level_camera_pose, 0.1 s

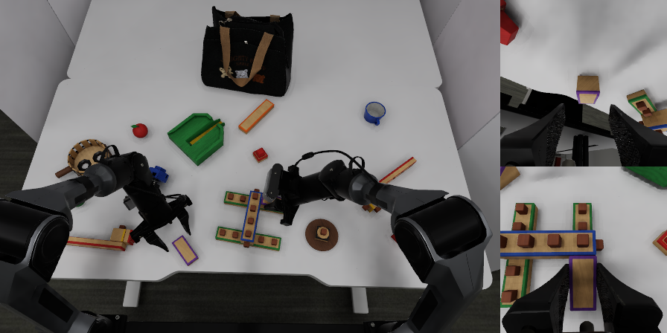R 53 802 305, -57 81 11, 19 0 98, 31. L -170 786 207, 31 86 -40, 79 1 62, 54. Camera 848, 0 90 45, 100 0 0
R513700326443581511519500598031 L457696302531586460579501562054

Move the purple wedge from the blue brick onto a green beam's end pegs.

R517707322448585506517504599000 L457696302531586460579501562055
